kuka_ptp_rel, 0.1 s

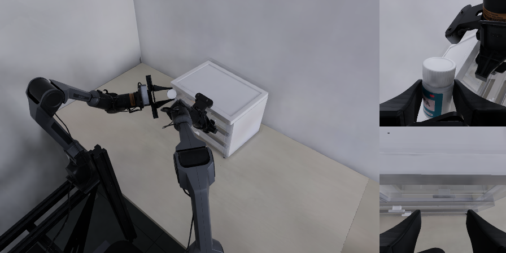R joints 43 120 -100 -42 58 75, 414 6 181, 66 -11 -74, -14 -99 3, 55. L joints -7 81 -30 42 -55 23, 362 155 291, 81 -59 1, -37 -52 -77, 36. Camera -213 -412 951, 54 44 -72, 63 -77 0

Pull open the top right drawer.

R: PTP_REL {A1 -0.51, A2 0.50, A3 -0.81, A4 0.27, A5 -0.12, A6 -0.71}
R: GRIP(55.7)
L: GRIP(15.3)
